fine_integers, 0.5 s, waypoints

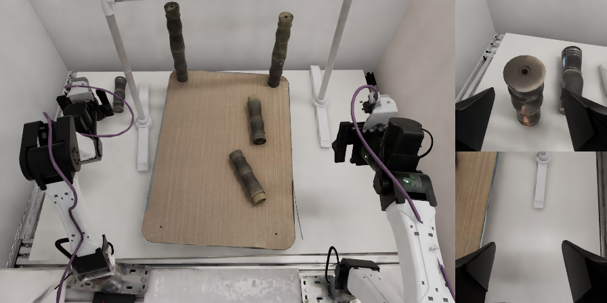R 306 -294 256, 85 12 -51, 14 -99 -1, 80. L 517 460 97, 95 28 -12, 29 -96 0, 80. Camera -141 -3 961, 50 1 -87, 5 -100 1
30603,-29393,25627,-26639,-1809,-15123,7991,51686,45965,9733,-21954,-3214,-19445,8009

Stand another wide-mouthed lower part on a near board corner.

30541,-29380,25610,-26613,-1848,-15113,8010,52681,46339,8586,-22336,-3294,-19067,8011
